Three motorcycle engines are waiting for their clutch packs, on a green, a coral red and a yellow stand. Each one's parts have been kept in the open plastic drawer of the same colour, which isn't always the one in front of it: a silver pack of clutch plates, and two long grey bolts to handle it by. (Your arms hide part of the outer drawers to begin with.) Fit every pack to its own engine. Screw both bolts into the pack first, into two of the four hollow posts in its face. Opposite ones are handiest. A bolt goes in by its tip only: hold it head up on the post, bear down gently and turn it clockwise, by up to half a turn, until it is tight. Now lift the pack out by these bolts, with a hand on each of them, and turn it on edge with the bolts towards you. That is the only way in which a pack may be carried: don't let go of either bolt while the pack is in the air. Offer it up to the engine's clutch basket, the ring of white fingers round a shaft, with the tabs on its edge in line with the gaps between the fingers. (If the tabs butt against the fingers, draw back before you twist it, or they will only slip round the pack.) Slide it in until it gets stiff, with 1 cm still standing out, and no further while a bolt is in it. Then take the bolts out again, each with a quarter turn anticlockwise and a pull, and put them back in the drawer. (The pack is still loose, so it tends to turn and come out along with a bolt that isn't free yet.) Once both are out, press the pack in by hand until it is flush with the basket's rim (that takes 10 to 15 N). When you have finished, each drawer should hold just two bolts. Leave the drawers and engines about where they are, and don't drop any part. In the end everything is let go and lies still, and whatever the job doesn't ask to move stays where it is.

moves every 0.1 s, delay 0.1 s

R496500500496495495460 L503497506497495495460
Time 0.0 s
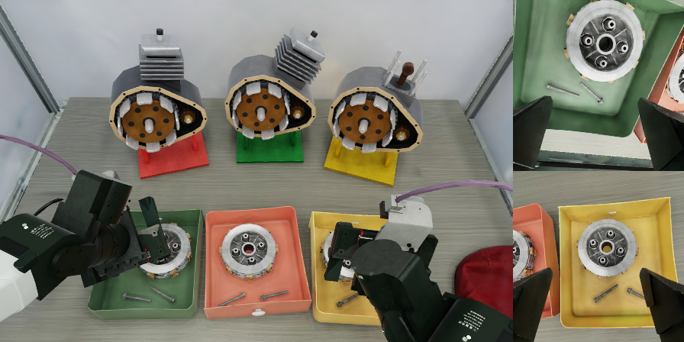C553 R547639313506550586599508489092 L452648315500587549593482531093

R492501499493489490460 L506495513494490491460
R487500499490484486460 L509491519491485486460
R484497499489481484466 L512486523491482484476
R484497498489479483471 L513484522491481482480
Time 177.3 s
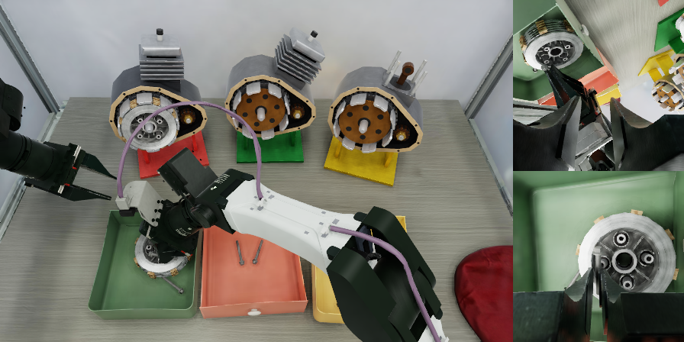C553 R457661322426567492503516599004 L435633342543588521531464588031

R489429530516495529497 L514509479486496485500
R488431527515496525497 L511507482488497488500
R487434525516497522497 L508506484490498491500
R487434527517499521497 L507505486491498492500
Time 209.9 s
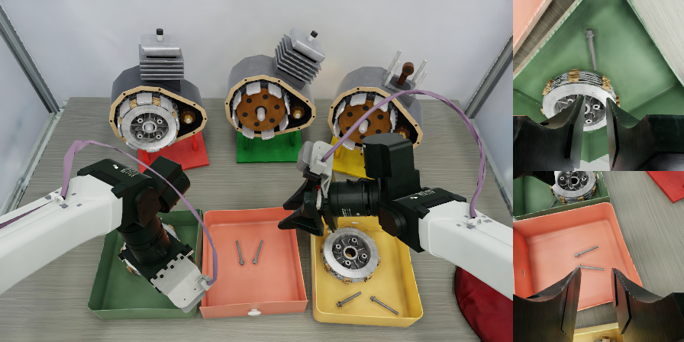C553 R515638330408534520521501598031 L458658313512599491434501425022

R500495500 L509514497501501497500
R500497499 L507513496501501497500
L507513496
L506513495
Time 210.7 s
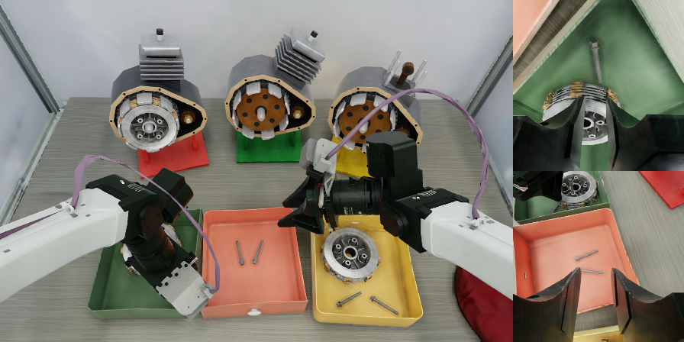C553 R514636330407532519521501598031 L459664313514599494433505426022

L505506494
L505505493
L505505493
L504505492
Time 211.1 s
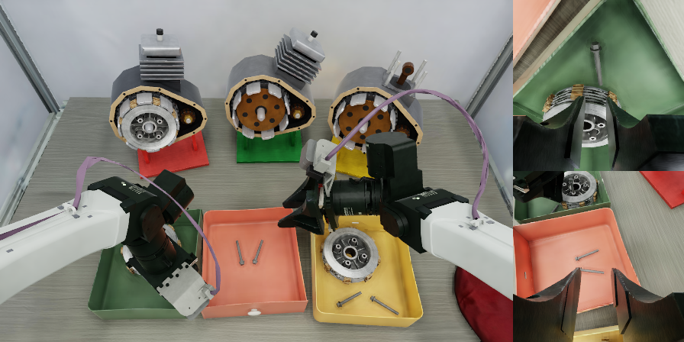C553 R514636330407532519521501598031 L459665313514599494433505426022

L504505493
L503503495
L502501498
hold
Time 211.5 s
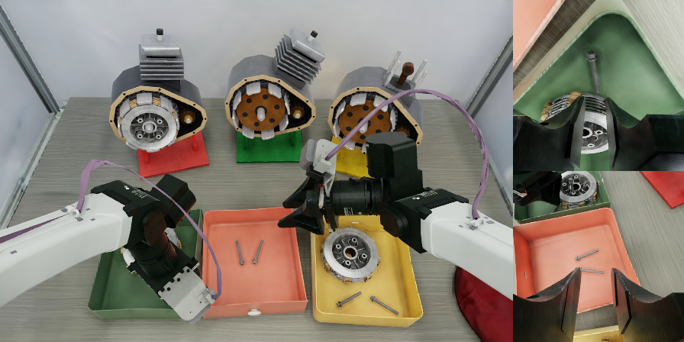C553 R514636330407532519521501598031 L460666311515599492433504426022

hold
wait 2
L500505499
L501511499
L501514498
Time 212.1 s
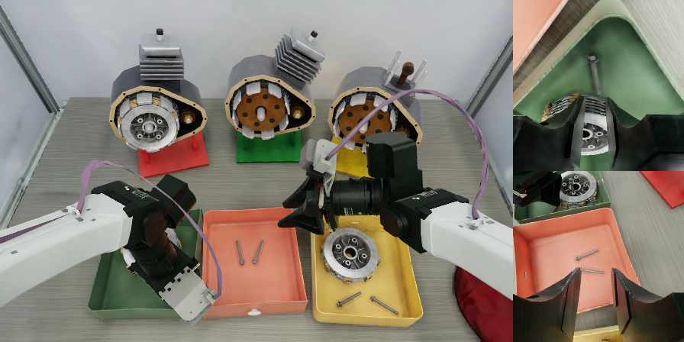C553 R514636330407532519521501598031 L460667311515598492433504426022

L502514500
L503511501
L503507503
L502506503
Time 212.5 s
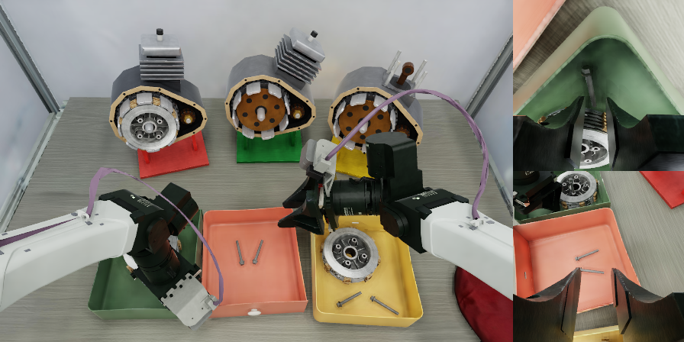C553 R514636330407532519521501598031 L460671310515599491433503426022

L502507502
L502508501
L502508500
L501506501
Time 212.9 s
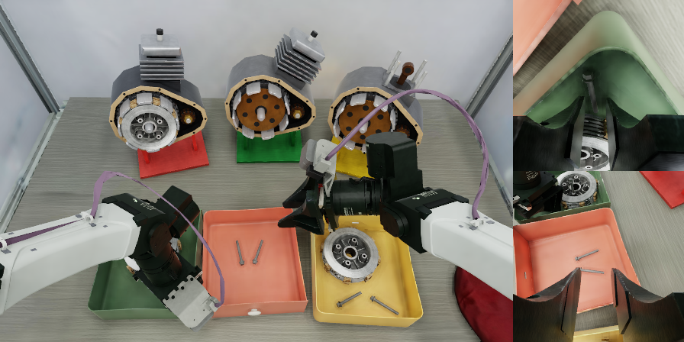C553 R514636330407532519521501598031 L461673310515599492433504426022

L501506500
L501506500
L501506500
L501506500
L501506500
L501506500
L501506500
L501506500
L501506500
L501506500
L501506500
L501506500
L501506500500501500477
L501506500500501500477
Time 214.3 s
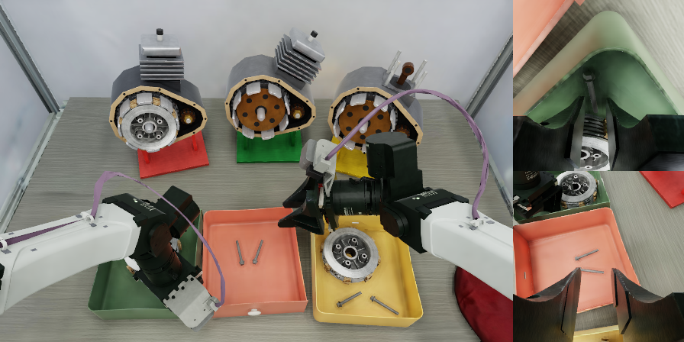C553 R514636330407532519521501598031 L460673310514599491434503425015

L502506501500501499485
L504506504501502498495
L504506504501502498495
L504506504501502498495
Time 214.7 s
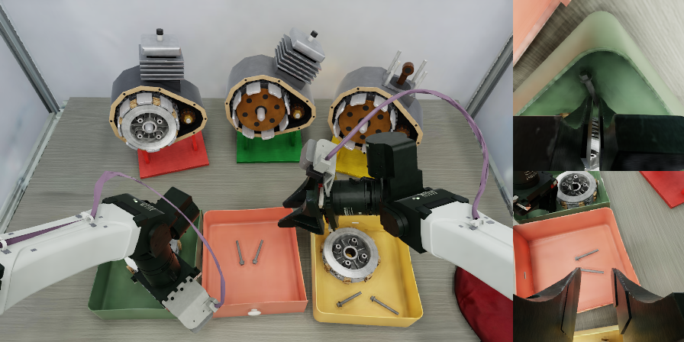C553 R514636330407532519521501598031 L460673309514599491434502425006

L504506504
L504505504
L504506504
L504506504
L504506504
L504506504
L504506504
L504506504
L504506504
L504505504
L504505504
L504506504
L504506504
R485501499500497502500 L503501503
R470502498501494504500 L501495503
R465503499501493505500 L501493502501501498495
R456505499500491506500 L500488501
R454503503501492507500 L499484501
R460497506502493507500 L499482501
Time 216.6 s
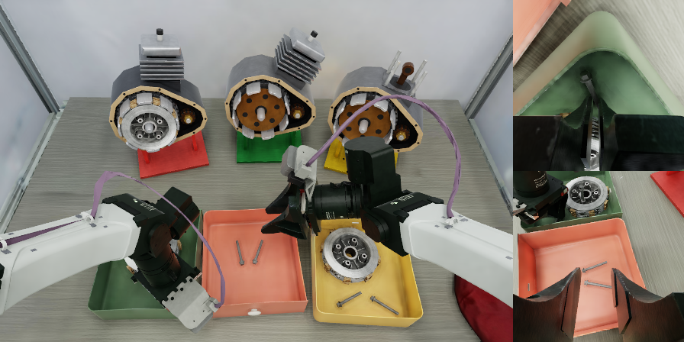C553 R504640329405529512513503599031 L460673309514599490434502425006

R457494505503492508500 L498477500
R455493505503492509500 L497473500
R459494504503492508500 L497473501
R456497501502492508500 L496467502502501498495
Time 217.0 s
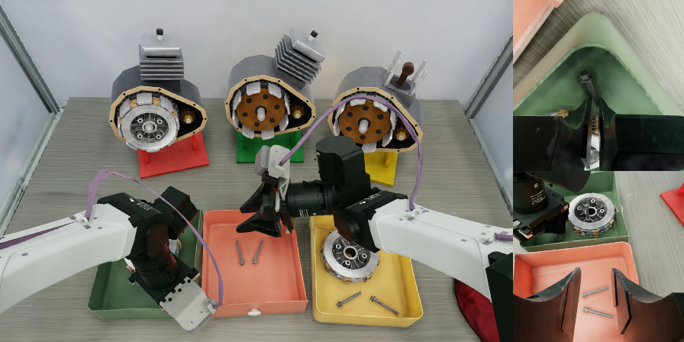C553 R492640330403523506507502600031 L459670308514598490434502425006

R456497500502493507500 L496462501502500497495
R465495502502495506500 L498463505500496493495
R477495502502496505500 L501465509499493488495
R489495503502498503500 L503471514496489484495
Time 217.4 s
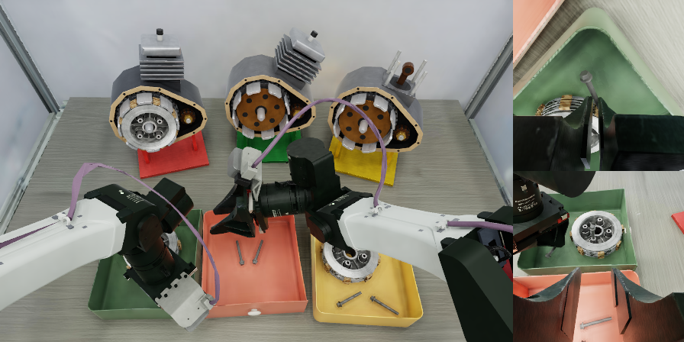C553 R483641329402519500501502600031 L460663308519598490436505423005

R494495505502499503500 L506476516495487482495
R495497504 L510477517494486480495
R495497504 L512480517493486479495
R496499503 L512481517492485478495
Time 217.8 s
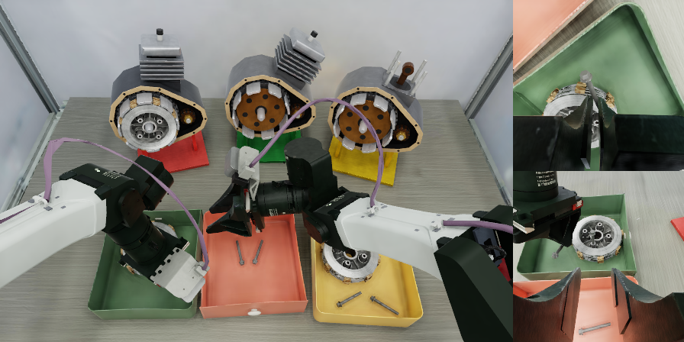C553 R482640330402518501501501600031 L461659313534593490446510416005

R497499501 L512481517492484478495
L513479518493484477495
L513478519493483477495
L514477522494483476495
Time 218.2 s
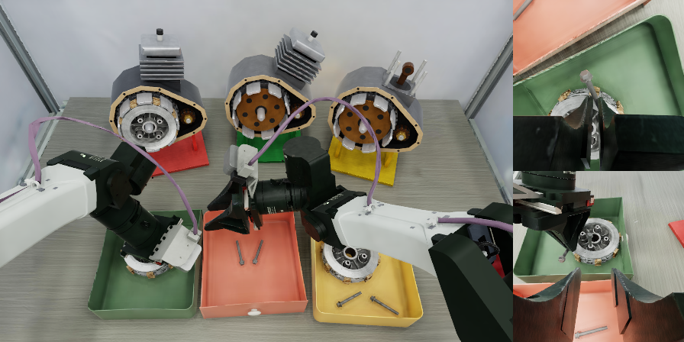C553 R481640331401517500500500600031 L463656317554583488463510408005

L515476524495483476495
L516476526495483475495
L517475527496483475495
L516474527496484476495
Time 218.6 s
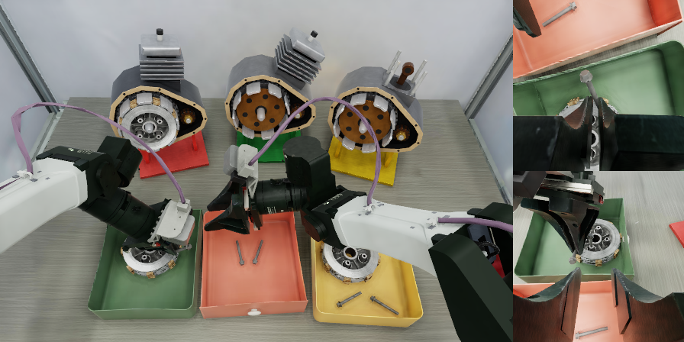C553 R481639330401517500500500600031 L466654321570571491480507402005

L515475525497486478495
L513476522498488480495
L509480517499491485495
L507483515500492487495
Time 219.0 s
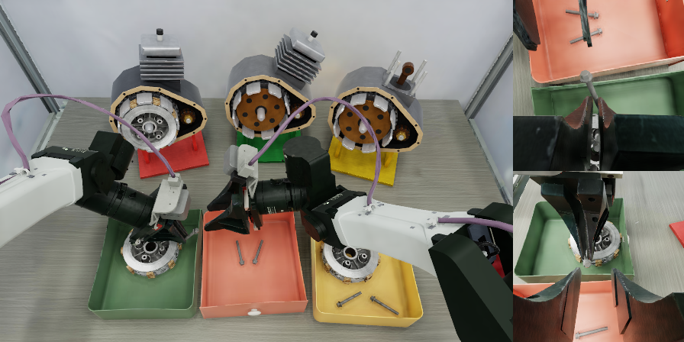C553 R481639330401517500500500600031 L470651326581558497493505400005

L506485512499493488495
L506486512498493488495
L505484513499492487495
L505485513499493488495
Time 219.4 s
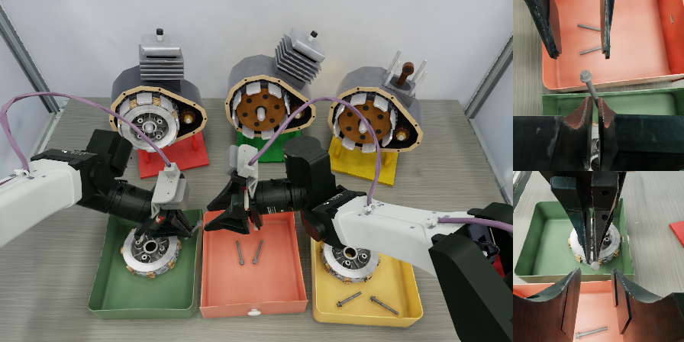C553 R481639330401517500500500600031 L472649328585552500499503400005

L503487510500494490495
L501486510501496492495
L500487508502497494495
L498487507502498495495
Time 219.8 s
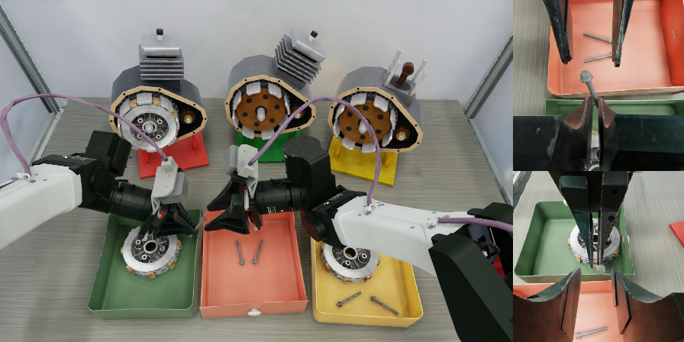C553 R481639330401517500500500600031 L473649329588548502503500400005

L498488506503499496495
L498489505503499496495
L498490505503499497495
L499491504503500498495
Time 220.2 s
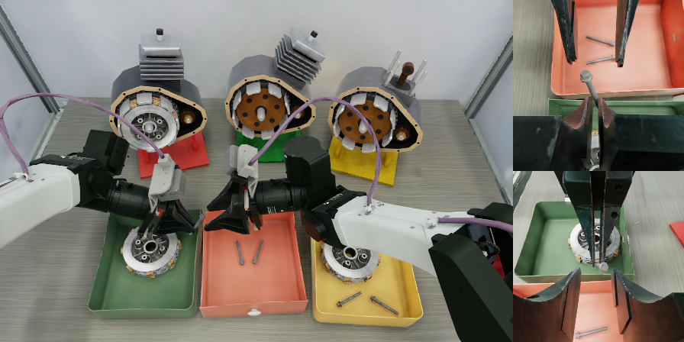C553 R481639330401517500500500600031 L473648330589546503504500400005

L500492502
L500493502
L500494502
L500494502
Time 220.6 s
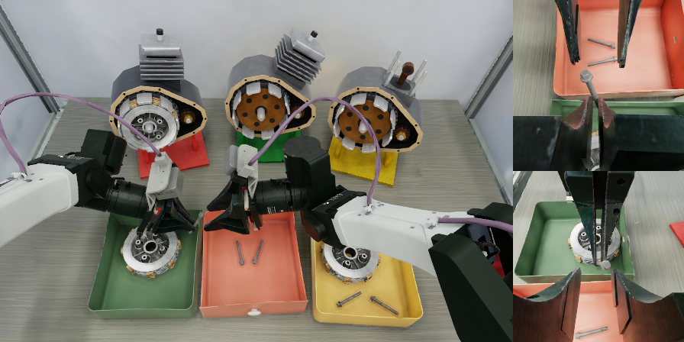C553 R481639330401517500500500600031 L473647330590544504504500400005

L500495502
L500497501
hold
L499501499
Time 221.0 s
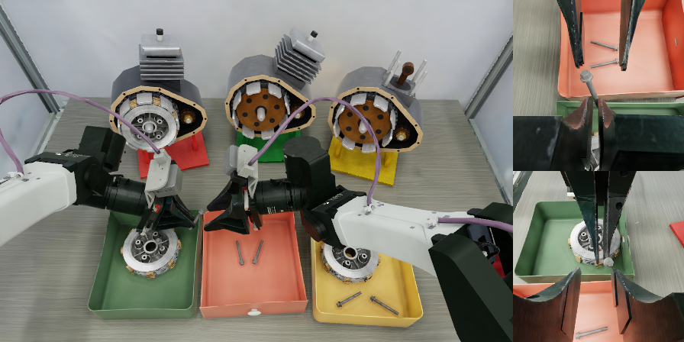C553 R481639330401517500500500600031 L473646331590544505504502400005

L500502499
hold
hold
hold
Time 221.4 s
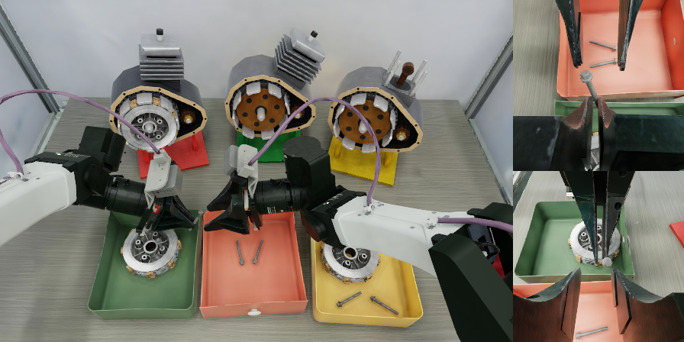C553 R481639330401517500500500600031 L473646331590544504504502400005

R499501502499497500500
R499502504498494500500
R497503504498491501500
R498506502497489501500
R499508500497488501500
